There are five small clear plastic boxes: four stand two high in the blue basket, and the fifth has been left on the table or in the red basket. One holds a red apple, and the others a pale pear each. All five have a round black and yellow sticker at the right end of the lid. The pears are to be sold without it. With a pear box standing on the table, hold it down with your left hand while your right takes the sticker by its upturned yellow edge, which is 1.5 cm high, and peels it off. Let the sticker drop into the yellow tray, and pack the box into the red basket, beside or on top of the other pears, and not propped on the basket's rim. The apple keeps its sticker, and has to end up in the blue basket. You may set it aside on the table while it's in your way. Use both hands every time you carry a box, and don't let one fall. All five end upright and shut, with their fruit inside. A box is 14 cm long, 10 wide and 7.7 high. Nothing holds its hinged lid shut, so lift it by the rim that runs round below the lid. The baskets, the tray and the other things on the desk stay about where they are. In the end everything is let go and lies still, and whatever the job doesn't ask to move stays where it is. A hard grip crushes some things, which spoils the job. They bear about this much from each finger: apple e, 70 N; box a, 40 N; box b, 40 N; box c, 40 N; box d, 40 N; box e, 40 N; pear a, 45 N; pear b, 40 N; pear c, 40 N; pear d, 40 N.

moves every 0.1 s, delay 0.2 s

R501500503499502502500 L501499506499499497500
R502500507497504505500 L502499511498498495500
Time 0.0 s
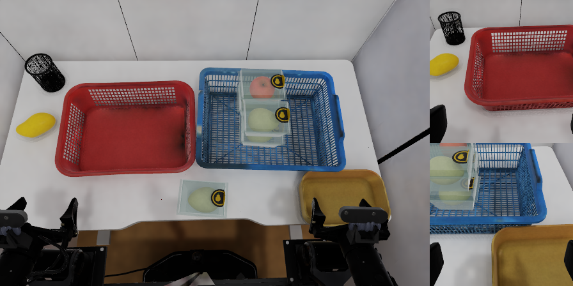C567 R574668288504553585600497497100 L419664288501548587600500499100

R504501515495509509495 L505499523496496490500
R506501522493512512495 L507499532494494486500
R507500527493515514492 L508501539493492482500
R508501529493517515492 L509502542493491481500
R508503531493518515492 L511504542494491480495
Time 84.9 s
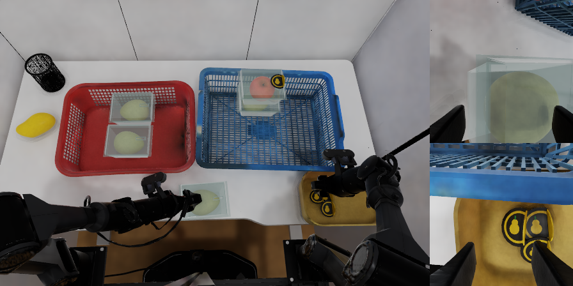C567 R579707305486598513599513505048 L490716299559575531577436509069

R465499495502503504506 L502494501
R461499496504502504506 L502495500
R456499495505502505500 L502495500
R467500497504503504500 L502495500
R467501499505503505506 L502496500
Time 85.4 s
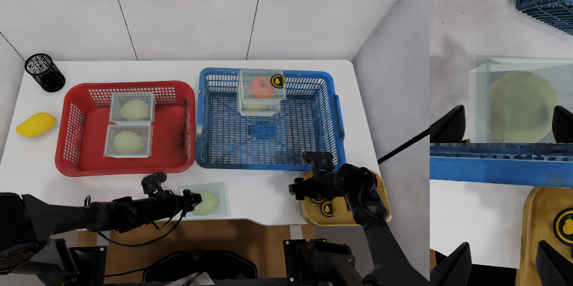C567 R565705303482597516598517506053 L490716299558575531577437509069

R463501499507503506506 L502496500
R457501499508503507500 L503497500
R470502499506503505500 L503497501
R471503500506503507506 L503497501
R467503500508502508506 L503497501
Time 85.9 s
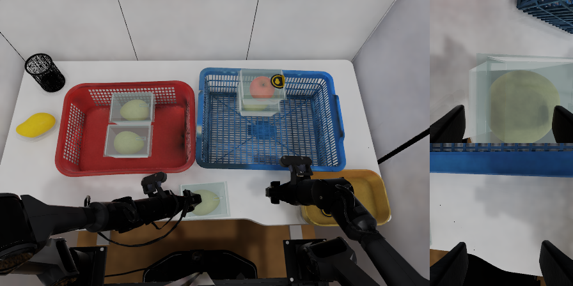C567 R547704302474593525596526505059 L490716298558576530578437509069

R462503500509502510500 L503497501
R459504500509503513505 L503498502
R458505500508503516505 L502498502
R465504500506502514500 L502498502
R465506500504502516500 L502498502
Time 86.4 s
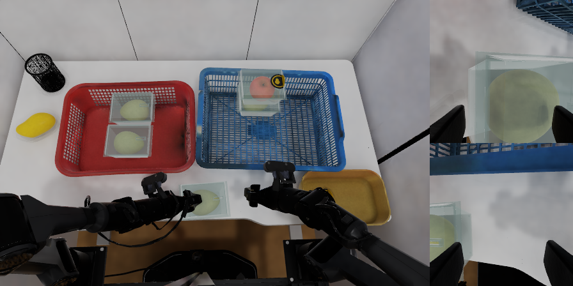C567 R534703302462585536592538506067 L490716298558576530577437509069

R462508499504501518500 L502499501
R460514497502500518505
R460518497499499517505
R463521496497498511500 L500502500
R466522494496496506500 L499504500
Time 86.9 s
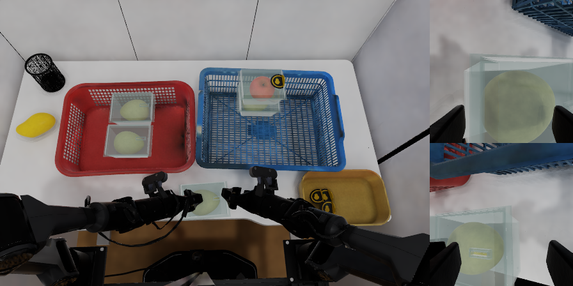C567 R519707302446573541582557506071 L491715299559575531577436508069

R473517494498496502495 L499505500
R478512497499498502495 L499507500
R486506498 L498507499
R493503499 L497506499
R496502499 L497505499
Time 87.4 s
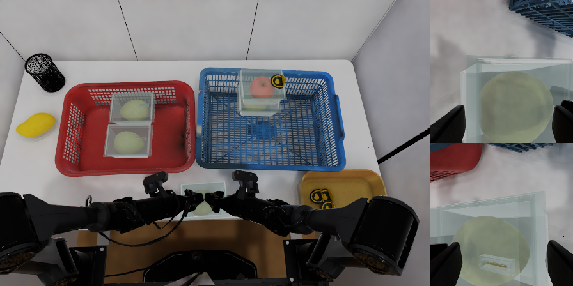C567 R508714300440572536578562506068 L492715299560574531576435508069

R497501499 L497505499
R497500499501499501495 L499504499499500502495
R497500498501499501495 L501503499499500502495
R498500498500499500495 L502502499499500502492
R498500498500499500506 L503502499499501501492
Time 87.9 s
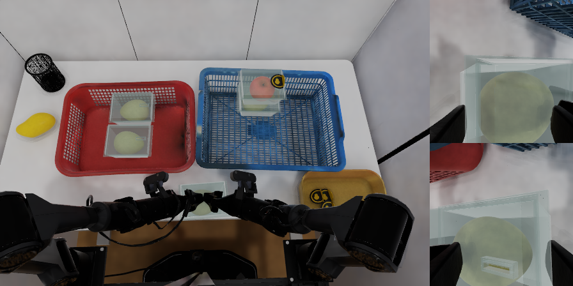C567 R507715300440571536578563506067 L492716299559574531576436508065

R497499498 L503501499499501501495
R497499498 L503500499499500501495
R498490498 L502492499499500501506
R499482498 L502484499
R499477499 L501479499
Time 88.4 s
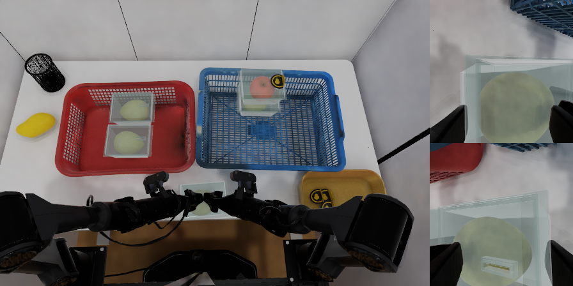C567 R507714300441572536578562505066 L492716299559575531577436508064

R498475500501499502506 L501475499500500499506
R498481501 L502481499
R498488502 L504487500501501499506
R497492502502500502506 L505491500
R496493502 L505492501502501498506
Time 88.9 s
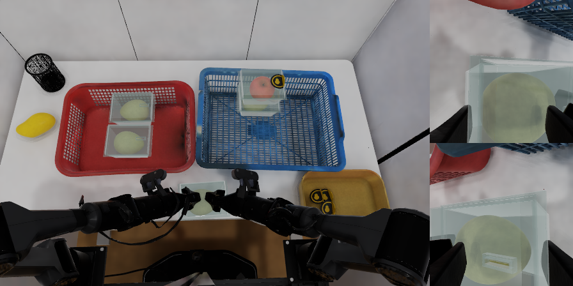C567 R508709299441573535579561505061 L491711299557577530578438511057

R496492502502499502500 L505493501502501498500
R495491503502499503506 L505493500502502498500
R495492503502499503500 L504494500501501498506
R495492503503500503500 L504495501
R495493503502500502500 L504496501
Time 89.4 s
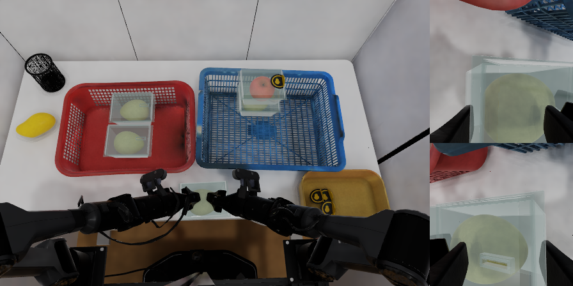C567 R509709299442573535579561505058 L491710299557577530578438510055

R495494503502499502500 L504496501
R495495502 L504497501
R495495502 L504497501
R496495502 L503497501
R496495502 L503497501
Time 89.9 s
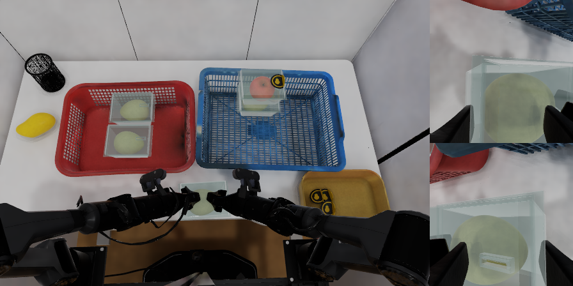C567 R509709299442573535579561505058 L491710299557576530578438511055

R496496502 L503497501
R496496502 L503497501
R496496502 L503497501
R496496502 L503497501
R496496502 L503497501
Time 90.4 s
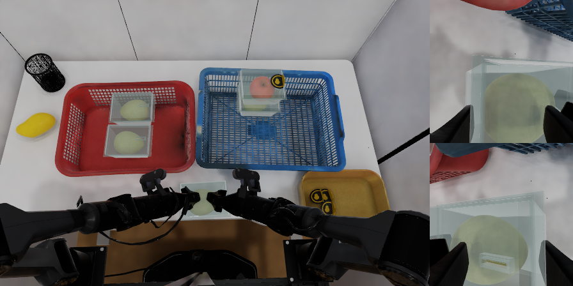C567 R509709299442573535579561505058 L491710299557576530578438511055

R496496502 L503497501
R495488502 L503489501
R494479502 L502481501
R492465502 L499466501
R490455502 L497456501
R484452506 L491454505
R479454510 L486456509499503499500
R472460516502501501500 L479463515499503498500
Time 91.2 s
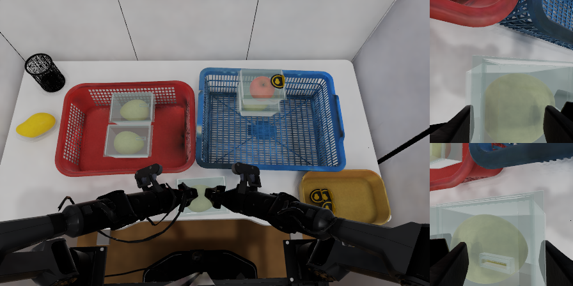C567 R506696300441573534579562505058 L488697300556576532578438510055

R467466520 L474468518499503499500
R462477522 L470480519498502499500
R461485523500500501500 L469488519497502499500
R464492520 L472494516496502499500
R465495520 L473497516495502499500
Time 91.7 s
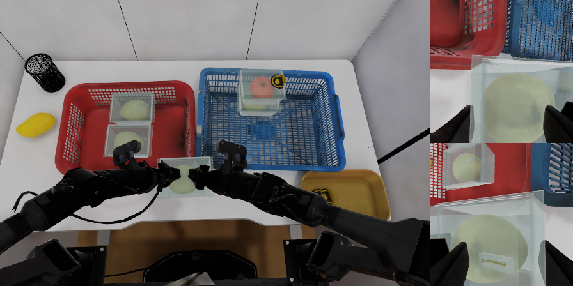C567 R496683309441572538579561506057 L478684309558575533578438506055

R464496521498500501500 L472499516495502498500
R465498520 L473501515495502498500
R466501520498501500500 L474504516494502498500
R466504521 L474506516493502497500
R468505519 L476508515492503497500
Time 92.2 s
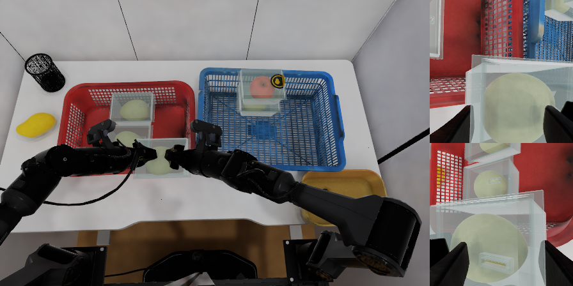C567 R480679320440570539578563506057 L462680321557575535579439503055

R468507520497501499500 L477510515492503496500
R468508521497501499500 L476511516492503496500
R470509519497500499500 L478512514492502496500
R471513519 L479516514492502496500
R471517520497500498500 L479520514492503495500
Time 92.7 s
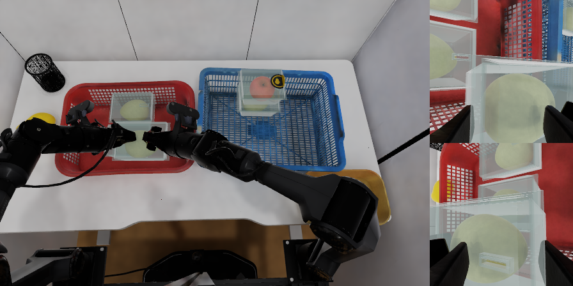C567 R468680330441570540577563505057 L450680331556575534580440503055

R476517516498500498500 L483520511493503495500
R478521515498500498500 L484524509493503495500
R480525514497500498500 L483528510494502495500
R488530509498498498500 L489532504494501495500
R496533504498497498500 L495535497494500495500
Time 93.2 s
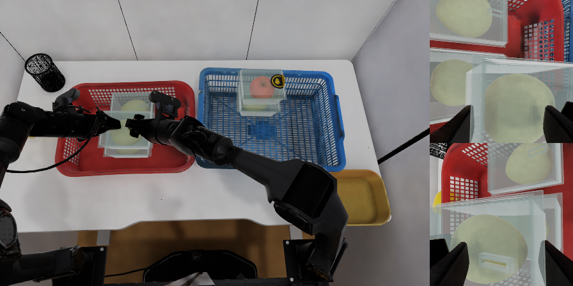C567 R456686341441570541577564503057 L437687342556576533580440503055

R503525500499497498500 L500527492495499495500
R506519499499497498506 L501521490495498495500
R508512499498498498500 L500514490494498495500
R509509500498498498500 L499510490494498495500
R510508499498499497514 L498509489494499495514
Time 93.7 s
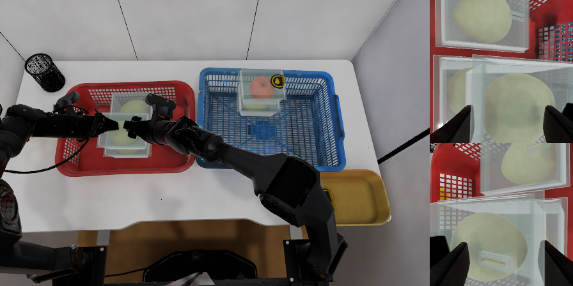C567 R454693342439570539577564506056 L435694343557576532579439503055

R511508499498499497500 L497508489494499496500
R515508497497500497509 L496506488494499495510
R519513495496501495500 L495505488493500495500
R524512494495503495508 L491501487494502495508
R527510493495505495507 L489498487494503495507
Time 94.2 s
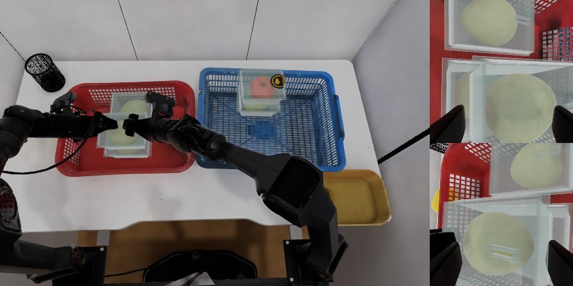C567 R454690343437567539575565509069 L433694344555576534580440503070

R527500494494504494500 L493485487497503498500
R526491495493503493500 L499473487500502501500
R532491499493502492500 L515471492501501501500
R539494503493502492500 L529476497500499499500
R537504504493501492500 L531487497497499497500
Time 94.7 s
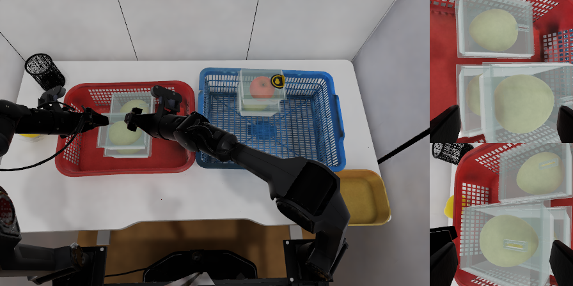C567 R458680343436564542573568508076 L428687344552577536583445498077

R539512505492501492500 L533496501496498496496
R543518505491500492500 L535500505496497495500
R547520506491500492500 L540502507496497495500
R537524500491500492500 L528505503495498495500
R537525499490499493500 L529508503495498495500
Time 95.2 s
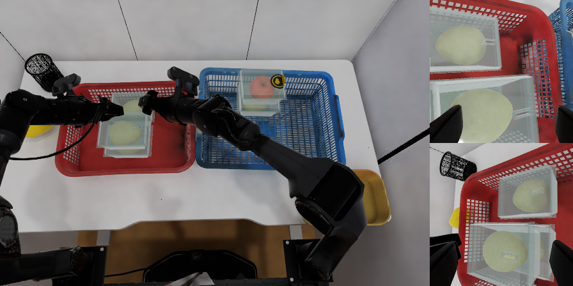C567 R470670349437564545574567508076 L441679348552575540584445494074

R541525500490499493500 L533510505494498494500
R546524502490499493500 L540510508494497494500
R539524500490499494500 L531511505493497494500
R538523499490498494500 L531511506494497494500
R541523499489498495500 L534511507494498495500
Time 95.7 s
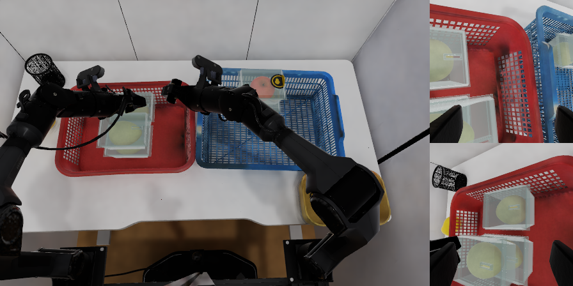C567 R483668356439565546575566507076 L455677354554573543582443493074

R545523500489498495500 L540511509494497494500
R536523497489498496500 L530512505493497495500
R535523496489497496500 L529513506493497496495
R537522496489497496500 L531513507494498496495
R542520499489497497500 L536513509494498496500
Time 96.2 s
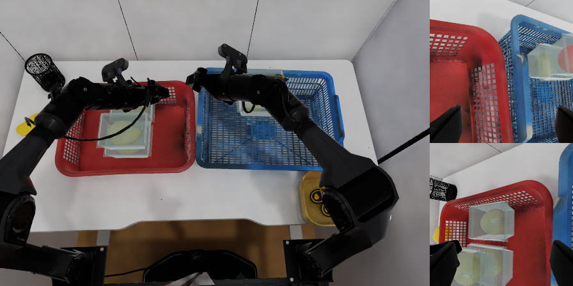C567 R497667362441566547576564506076 L469676360557569545579439493072

R533519496490497498500 L527514505494498497500
R532517496490496499500 L527515506493498497500
R534515497490496499500 L529515508494498498500
R539513500490496499500 L535515510494498497500
R530516497490497499500 L526516506494499498500
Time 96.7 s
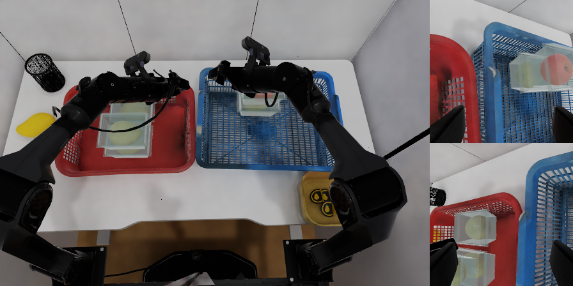C567 R512667367442567546578563505076 L483675366559566547577436493069

R528520497490496500500 L526516506494498498500
R530524498489496500500 L528516509494498498500
R536524500488496501500 L534515511494498498500
R527524497489496501500 L525517507494498499500
R526525497489496501500 L525517507494498499500
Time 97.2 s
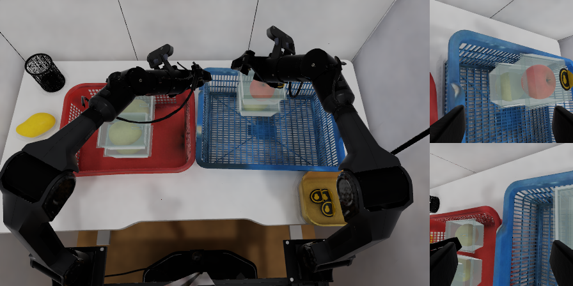C567 R526664373443568547579562506076 L498674372561562549574433492069

R528527498489496502500 L528517509494498499500
R533528500489496502500 L533517512494498498500
R526526497489496502500 L524519507494499499500
R522527495489496503500 L521520506493499500495
R518528494489496503500 L519519506493499501495
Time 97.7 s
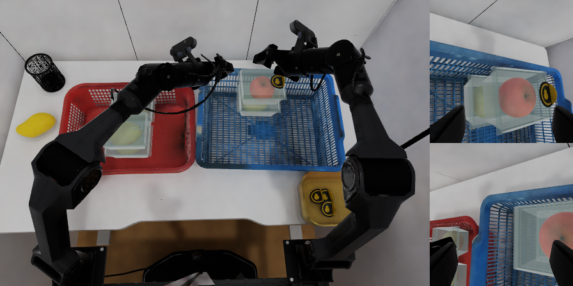C567 R542667380445569547580560505076 L513673379563558551571430491069

R518529494489496504500 L519519505493499501500
R516529494490496504500 L515522502492499501500
R512527492490495504500 L511523501492499502500
R505524490490495504500 L506524499492499502500
R503522488490496504500 L503523499492499503500
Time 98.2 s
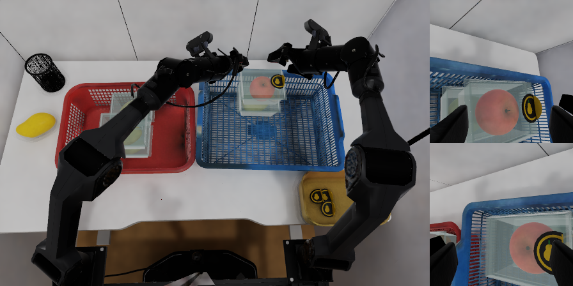C567 R550670383445570546580560504076 L522672383564556553569428491064

R502522488490496504500 L502523499492500503500
R503522488490496504500 L503523499492500503500
R503523488490496505500 L503523498492500503500
R503523488490496505500 L503523498492499503500
R502523488490496505500 L502523498492499502500
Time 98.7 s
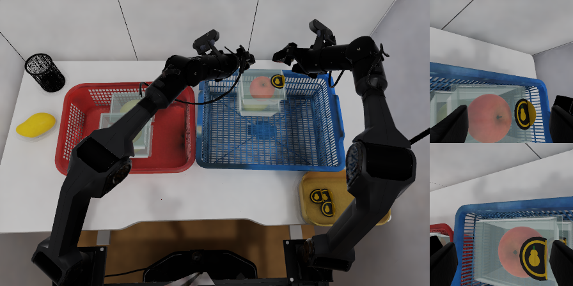C567 R554671385446570546580559505076 L526672385565555553569428491064

R499521487490496505500 L499524498492500503500
R497520486490496505500 L496524497493500503500
R496519486490496505500 L495524496492500503500
R495518486491496505500 L495523496492500503500
R495518485491496505500 L495523496493500503500
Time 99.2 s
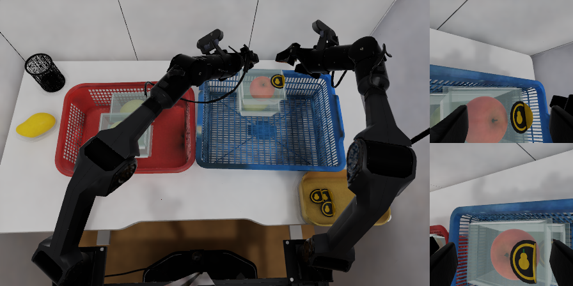C567 R556673386446570546581559504076 L528672385565555553568428491064

R495516486492497504500 L495523496493500503500
R496513489493497503500 L495521497493500503500
R498507494496499501500 L495515498495499502500
R499503497 L496509500496499501500
L498503501
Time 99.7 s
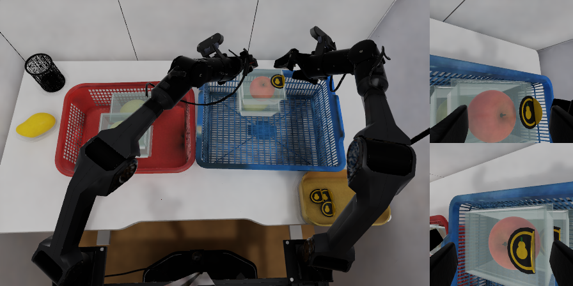C567 R555677383442571539578562502076 L528677384564558550570429494064

L499499501
L500496502
L500496502
L500497501
hold
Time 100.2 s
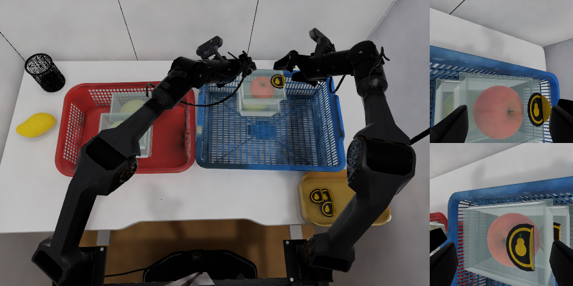C567 R555678382442572538578563502076 L527679384563560549571429496064

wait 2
R500505500500499500500 L500506500
R500512500499499500500 L501513500499499500500
R499526501498498500500 L502527499498498500500
R498538503496497500500 L503537500497498499500
R499534504497498500500 L502533500497498499500
R494530504498499500495 L507528500498499500495
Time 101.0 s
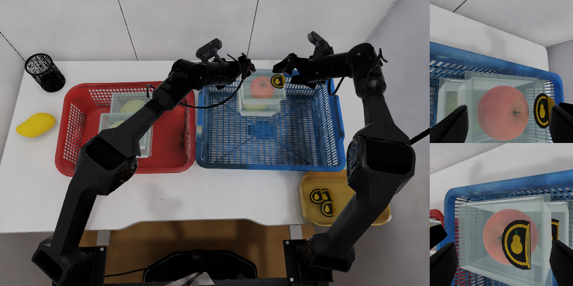C567 R555682381441573535578563501076 L527683384562561549570429499064

R489525504500499500495 L511523501499499500495
R487520505501500500492 L513516500500499499492
R486516504501499500495 L514510499501500499494
R491509504 L512503499
R495505504 L508502498
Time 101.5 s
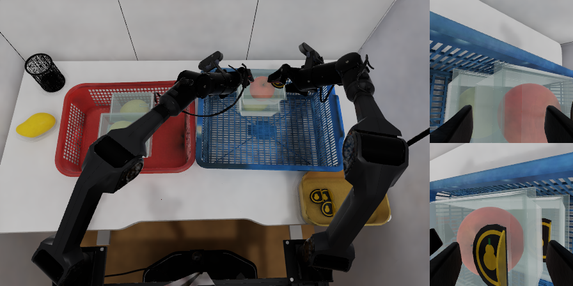C567 R552693381441574532578563500068 L530694384562563547569428504054

R496503504501500500495 L507502498502501501495
R495503503501500500495 L508501498502501501495
R495503503500500500492 L508502498502501501492
R495502503500500500492 L507502497501501501492
R496501503500501501492 L505502496501501502493
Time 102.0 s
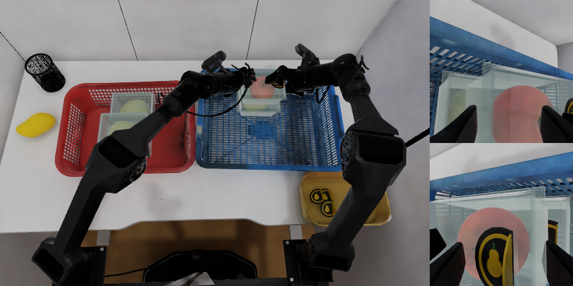C567 R550693381441574532578562501061 L531694385562561549569427503048

R496500503501500500492 L506501496500501501495
R496491502501500500495 L505492495500501501495
R497481502501500500506 L505483495500501501506
R498475502 L504478495
R498471502 L503473494
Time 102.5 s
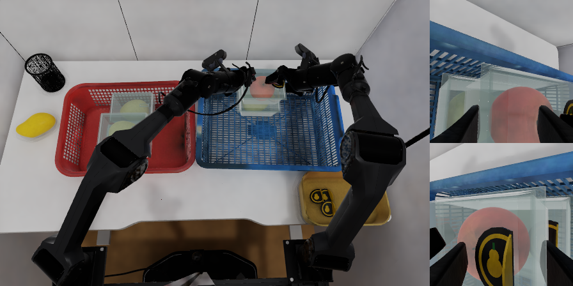C567 R551693382441574532578562499058 L531693385561562548570428504045

R498475503 L504477495503502500500
R498481504503499500500 L504483496503502500500
R498485504503499500506 L504487496504502500500
R498487504503499500500 L504488496504502500500
R498488504504499500500 L504490496503502501500
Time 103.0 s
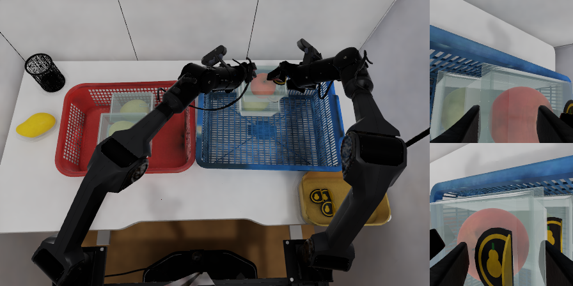C567 R551688381441575531578562498057 L531689385561563547570428506044

R498488504504499500500 L505490496504502501500
R498490504504499500500 L505491496503502500500
R498491503503500500500 L505493496503502500500
R498494502 L505496496502502500500
R498497501 L505499496
